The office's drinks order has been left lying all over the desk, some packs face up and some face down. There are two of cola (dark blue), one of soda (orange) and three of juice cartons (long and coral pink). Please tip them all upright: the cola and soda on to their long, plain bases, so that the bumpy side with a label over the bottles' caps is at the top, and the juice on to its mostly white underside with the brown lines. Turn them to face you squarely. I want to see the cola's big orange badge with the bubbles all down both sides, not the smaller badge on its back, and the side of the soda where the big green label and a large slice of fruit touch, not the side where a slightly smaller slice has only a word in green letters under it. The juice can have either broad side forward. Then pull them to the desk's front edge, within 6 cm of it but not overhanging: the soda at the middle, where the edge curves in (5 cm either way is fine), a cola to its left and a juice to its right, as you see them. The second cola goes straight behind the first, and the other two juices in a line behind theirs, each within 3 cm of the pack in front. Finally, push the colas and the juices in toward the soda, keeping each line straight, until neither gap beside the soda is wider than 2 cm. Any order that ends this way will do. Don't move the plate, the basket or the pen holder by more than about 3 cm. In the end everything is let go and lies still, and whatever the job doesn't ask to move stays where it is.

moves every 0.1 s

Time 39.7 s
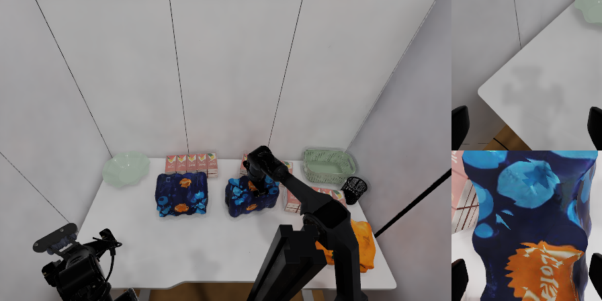C546 R534687384507596527527524407099 L410657307451572550574504567099

R498514499
R498514500
R498513500
R498513500498500499460
R498512500498500499460
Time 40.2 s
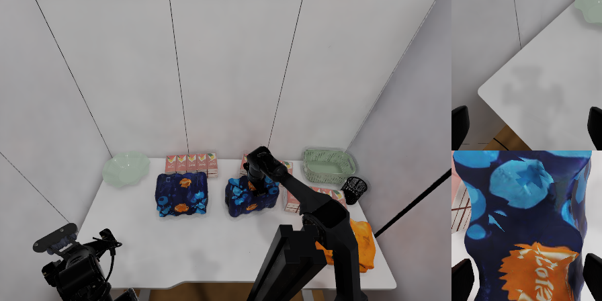C546 R534688384508596526527523406089 L410657307451572550574504567099

R497510502500499500460
R497509502500500500460
R497506501500499500460
R498503501500499501460
R498503501500499501460
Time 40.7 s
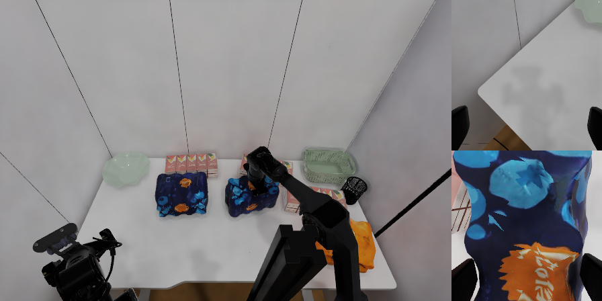C546 R534688384508596526527523407084 L410657307451572550574504567099

R498503501
R498503501
R497503501
R497503501
R497503501
R498503501
R498503502
R498503502
R497503501
R497503501
R497503501
R498503502
R497503495499496499490
R497503488498492498490
R497504476497485496490
R497505465495478495490
R497506455495471494490
R497506448494468494490
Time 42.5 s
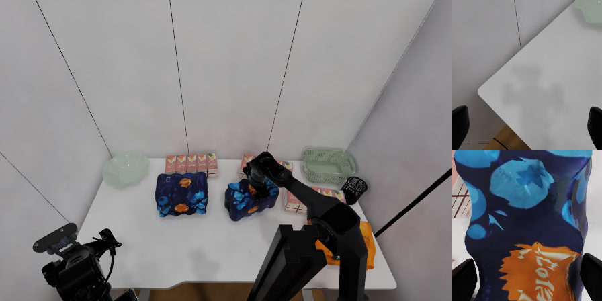C546 R534688379503595531541527413085 L410657307451572550574504567099

R498507443494468494490
R500508440493469493490
R501509438492470493490
R502509437491470493490
R504510436491471493490
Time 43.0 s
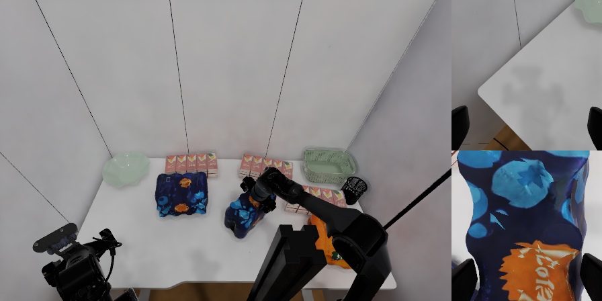C546 R532687365494594533570528434084 L410657307451572550574504567099

R505510436491471493490
R506511436491473494490
R507511436491473494490
R506511444491473494490
R506510451492473493490
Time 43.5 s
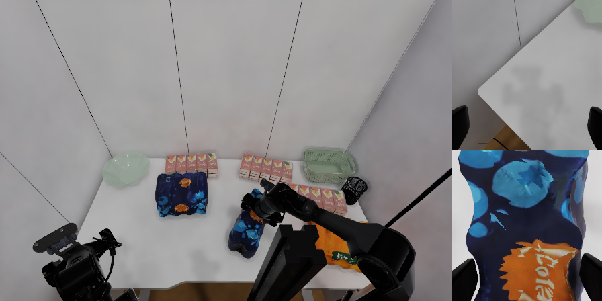C546 R532687350485594530588527461083 L410657307451572550574504567099

R497509461492473493490
R487508468493474493490
R479507471493473494490
R473506473493472495490
R469505474494472496490
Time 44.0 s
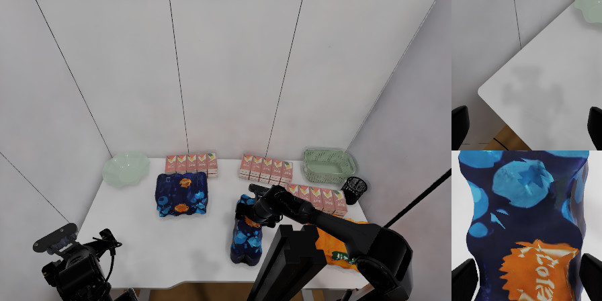C546 R526688345483596524597521488083 L410657307451572550574504567099

R466505474495472497490
R462505472495471497490
R460505470495471498490
R459505469494471498490
R459505468493472499490
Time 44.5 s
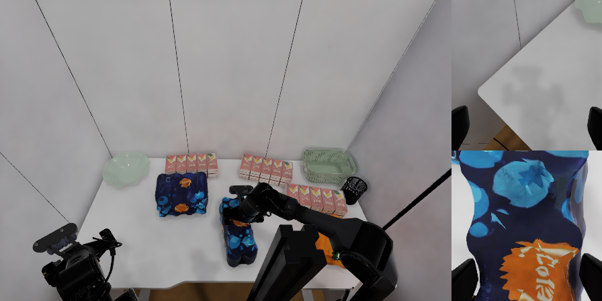C546 R515687344480596519597517520083 L410657307451572550574504567099

R458505467493472499490
R457505467493473500490
R455505466493473500490
R454505466493473501490
R453504466493473501490
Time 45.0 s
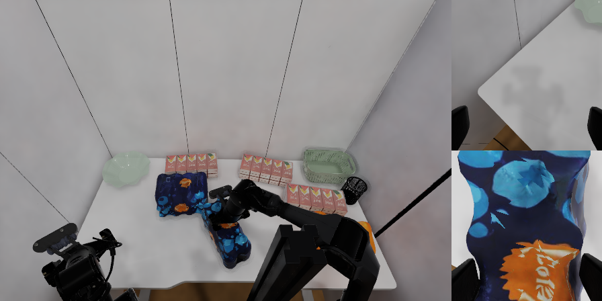C546 R503687341479597510586513550083 L410657307451572550574504567099

R452504466493473502490
R450504465493474502490
R450504465493474503490
R449504465494473504490
R448504465495473506490
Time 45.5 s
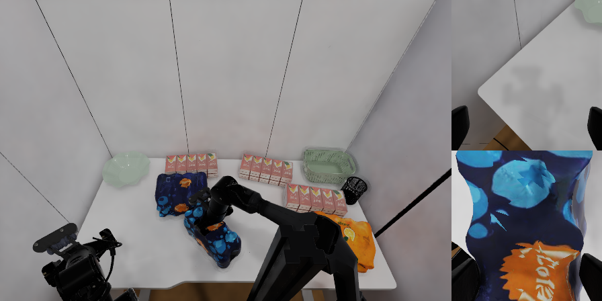C546 R491687339480598502568512573083 L410657307451572550574504567099

R448504465497473508490
R448503465498473509490
R448503465499473511490
R448503465499474512490
R448502465500473513490
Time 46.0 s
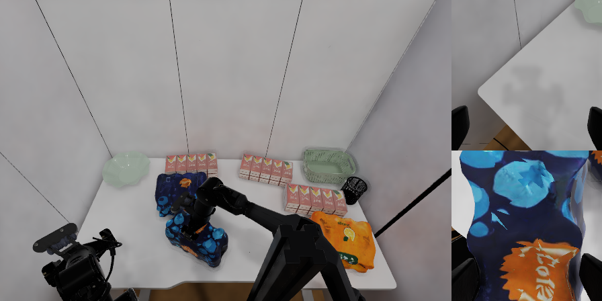C546 R479687336474597498545514588083 L410657307451572550574504567099

R448502465500473513490
R447501465501473514490
R450501466501474514490
R460501468500479511490
R464501469500481510490
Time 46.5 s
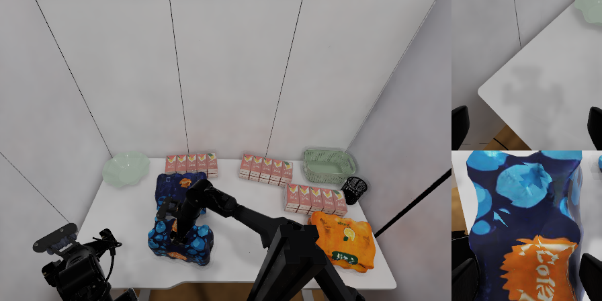C546 R466687333464593493519515597083 L410657307451572550574504567099

R467501471500483510490
R469501471501484509490
R471501471501484508490
R472501472501485508490
R475500472500487507490
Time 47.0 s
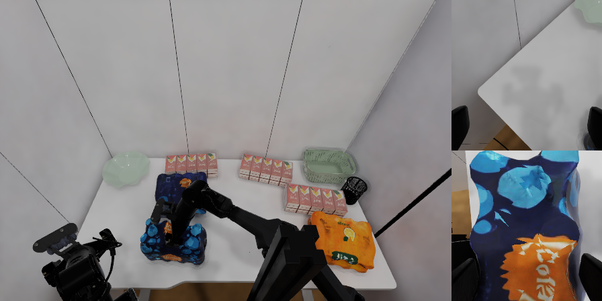C546 R460687332458590489507515599083 L410657307451572550574504567099

R479500472500489506490
R484501474500490504490
R487502476500490504490
R488503476500490504490
R487502476500490503490
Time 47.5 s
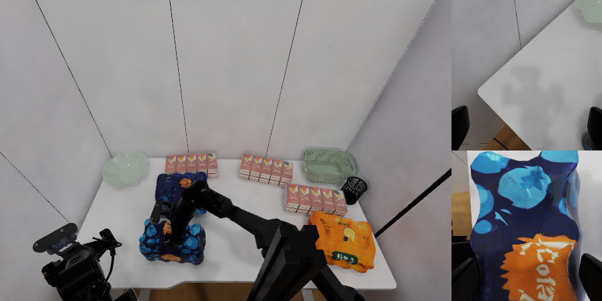C546 R459688332457590489506515599083 L410657307451572550574504567099

R487502476500490503490
R487502476500490503490
R488502476500490503490
R488502476500490503490
R488502476500490503490
R487502476500490503490
R487502476500490503490
R488502476500490503490
R487502476500490503490
R487502476500490503490
R488502475500490503490
R488502475500490503490
R500500500500500500490
hold
R499500497
R498500497
R498500497
R494500487500497501490
R489499477501494502490
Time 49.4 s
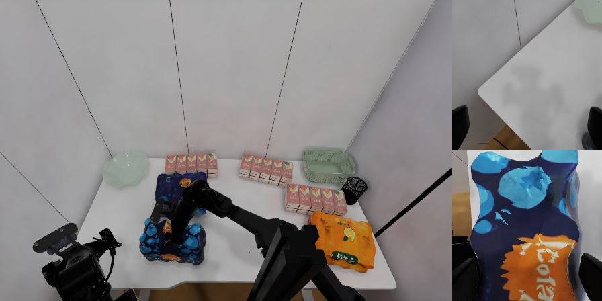C546 R459688332457589489506515599082 L410657307451572550574504567099

R485499469501493502490
R481499463501491502490
R481499463500491502490
R479499460500490503490
R479500458499489504490
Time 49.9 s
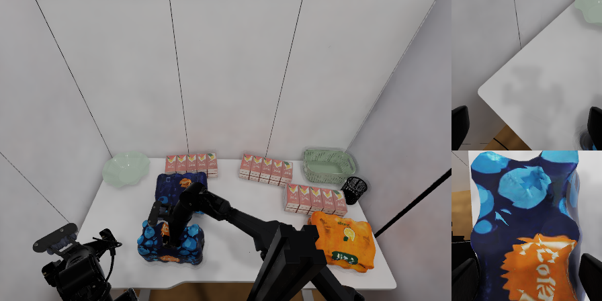C546 R458687330457590491505512599082 L410657307451572550574504567099

R481501461498490503490
R483501465498491503490
R486501470497493503490
R489502474497494502490
R490501476497494502490
R491501479497495502490
R491501479497495502490
R492501481497495502490
R493501484497496502490
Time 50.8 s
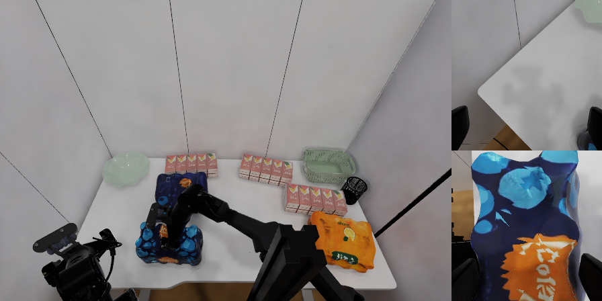C546 R457687329457590491503511599082 L410657307451572550574504567099

R493501484497496502490
R493501483497496502490
R493501483497496502490
R493501483497496502490
R493501482498496502490
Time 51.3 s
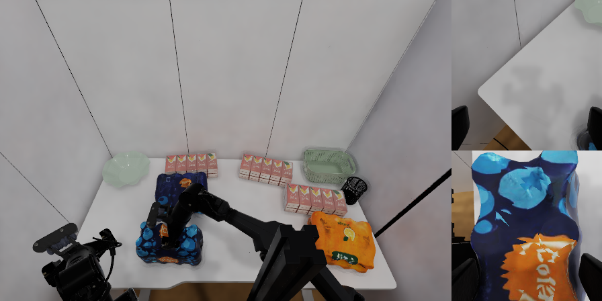C546 R457687330456589490503513599082 L410657307451572550574504567099

R493501482498496501490
R493501482498495501490
R493501482498495501490
R493501482498496501490
R493501482498495501490
R493501482498495501490
R493501482498495501490
R493501482498495501490
R493501482498496501490
R492501476499495501490
R490501470500494500490
R486501459500492500490
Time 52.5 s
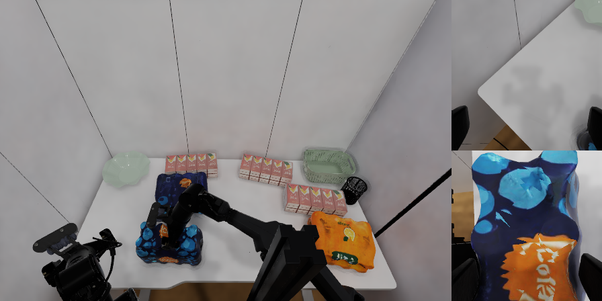C546 R457687329456590491503511599082 L410657307451572550574504567099

R483500449499491500490
R484500451498491501490
R484501451497490501490
R485502451496490501490
R487502456495492501490
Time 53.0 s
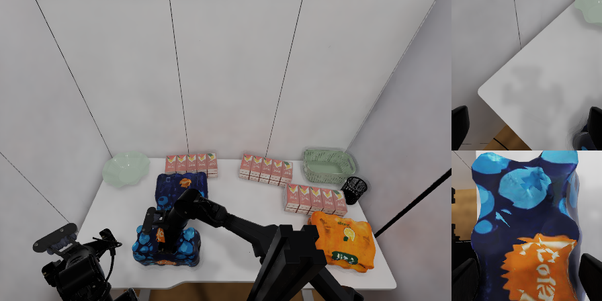C546 R455687326457590494501507600082 L410657307451572550574504567099

R489503460494492501490
R492503468494494501490
R494503473494495501490
R495503477494495501490
R496502480494496500490
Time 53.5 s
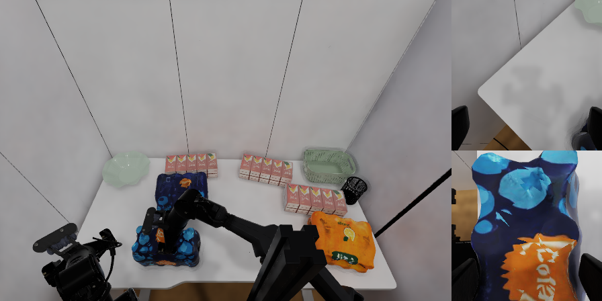C546 R455687326456590493500508600082 L410657307451572550574504567099

R496502481495496500490
R497502483495496500490
R498502485495497500490
R499502487496497500490
R499502489496497499490
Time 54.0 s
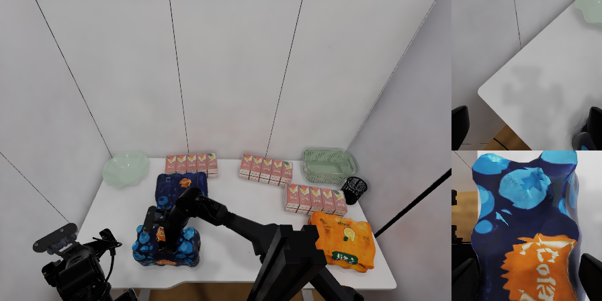C546 R455687327456589492500509600082 L410657307451572550574504567099

R499502488496497499490
R499502487497497499490
R499502486497497499490
R499502486497497499490
R499502486497497499490
R499502486497497499490
R499502487498497499490
R499502487498498499490
R499502488498498499490
R499502488498498499490
R499502489498498499490
R499502489498498499490
R499502489
R499502489
R499501489
R499501489
R499502489
R499502489
R499501489
R497502478499498500490
R494502466500497500490
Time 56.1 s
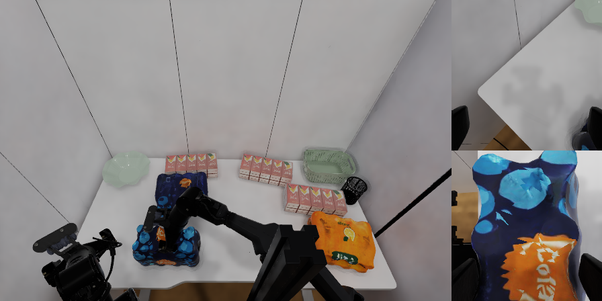C546 R455687327455589492500509600082 L410657307451572550574504567099

R493502454500497500490
R491502445498496499490
R492503450496497499490
R493504455494497499490
R496504461493498498490
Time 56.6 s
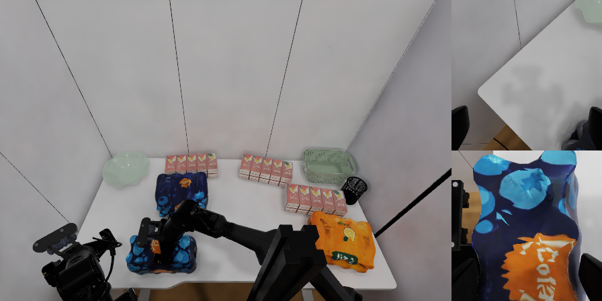C546 R452686318454589495496503600082 L410657307451572550574504567099

R499504472493500498490
R501504480493501498490
R503504490494501498490
R504503496494501498490
R505503500494501498490
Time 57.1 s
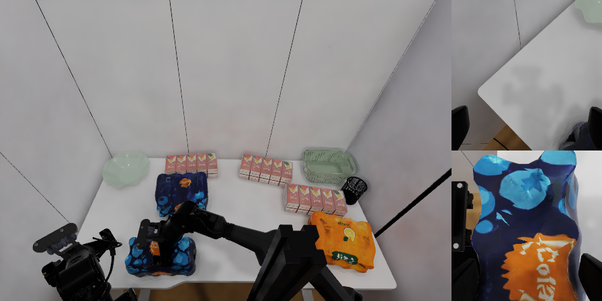C546 R452687317453588493496505600082 L410657307451572550574504567099

R505503503495501498490
R506503504495501497490
R506502505496501497490
R506502507497501497490
R507502508498501497490
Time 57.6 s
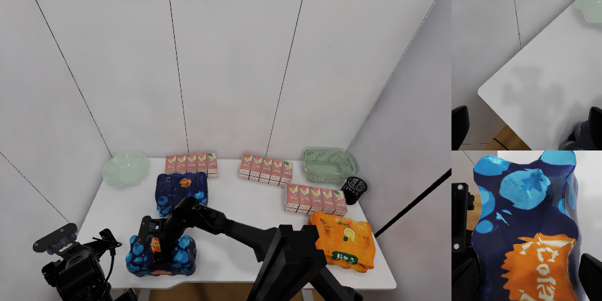C546 R452687319453588490496509599082 L410657307451572550574504567099

R508502510499502497490
R508502511499502497490
R508501510500502497490
R508502509500501497490
R508501509500502497490
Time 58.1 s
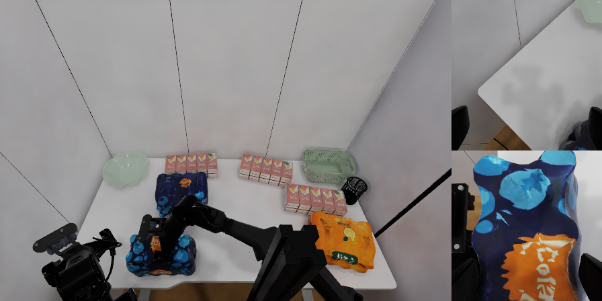C546 R452687319453588489496511599082 L410657307451572550574504567099

R508501509500502497490
R508501508500502497490
R507501508501501497490
R507501507501501497490
R507501507
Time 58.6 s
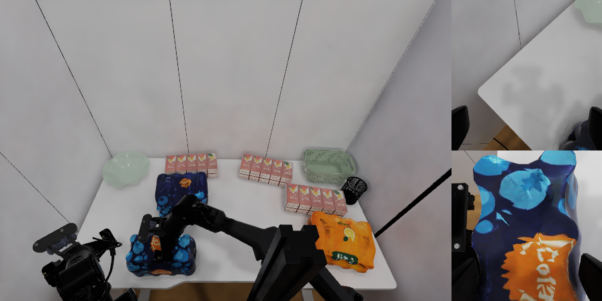C546 R452687320453588488496511599082 L410657307451572550574504567099

R506501506
R506501505
R505501504
R504501503
R503501503
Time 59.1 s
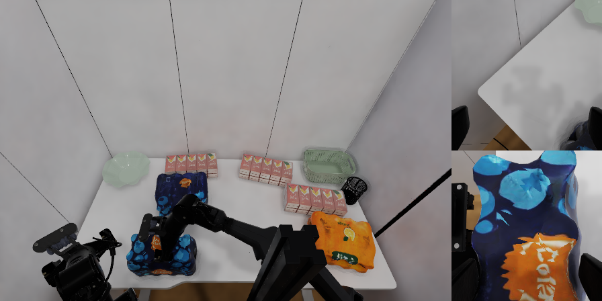C546 R452687320454588488498512599082 L410657307451572550574504567099

R503501502
R503501502
R503501502
R502501502
R502501502
R502501502
R502501502
R502501502
R502501502
R502501502
R502501502
R502501502
R503501512
R503501521500499500490
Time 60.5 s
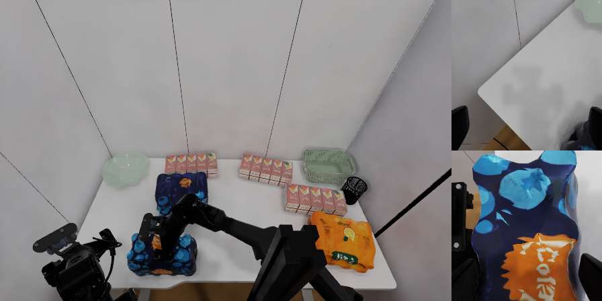C546 R453687320455588488498513599082 L410657307451572550574504567099

R505501531501499501490
R507501538502499502490
R507500534504498502490
R508500534505499502490
R508501534506499502490
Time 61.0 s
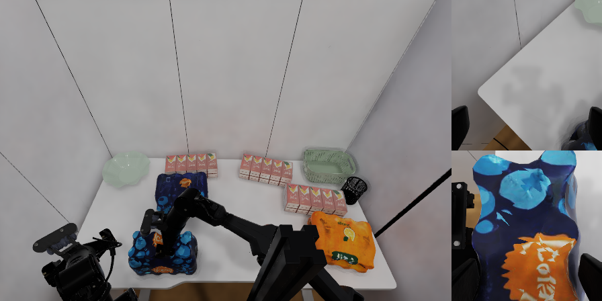C546 R453687323455588484497517599081 L410657307451572550574504567099

R507501532506500502490
R507501529506500502490
R505501522505500501490
R504501517505500501490
R503501513505500500490
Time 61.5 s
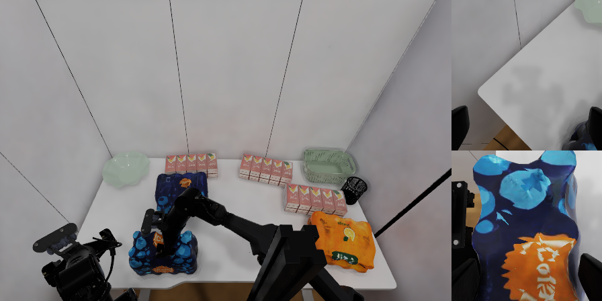C546 R453687323454587483496516599081 L410657307451572550574504567099

R503501511505500500490
R502501509505500500490
R501501507504500500490
R500500505504501500490
R500500503504501500490
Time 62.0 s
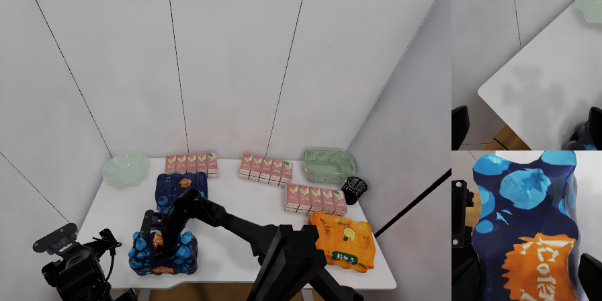C546 R453687322455588485496515599081 L410657307451572550574504567099

R499500501503500500490
R499500502
R499500502
R499500503
R499500503
R499500503
R499500503
R499500503
R499500503
